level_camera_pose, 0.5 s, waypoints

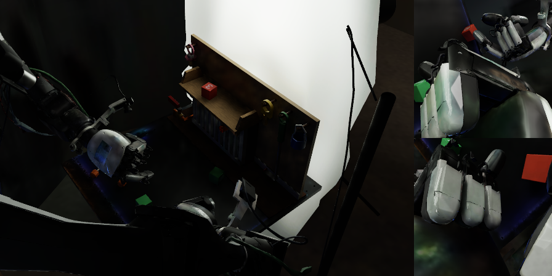R 14 712 520, 16 91 39, 92 1 -39, 48, tips 36 107 66, 38 33 73, 24 73 2, 39 70 -12, 51 69 -27. L -161 690 670, 45 85 26, 62 -9 -78, 50, tips 9 -113 89, 9 -38 90, 14 -77 23, 30 -77 13, 48 -76 3. Camera 775, 0 67 75, 100 0 0
R504678380516591539592501461048t500500500i500500500m500500500r500500500l500500500 L460673417545585526562491422050t500500500i500500500m500500500r500500500l500500500

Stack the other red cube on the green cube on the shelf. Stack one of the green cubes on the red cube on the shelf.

R504678380516591539592501461055t500499500i500501500 L457678408534591525561500421056i500499500
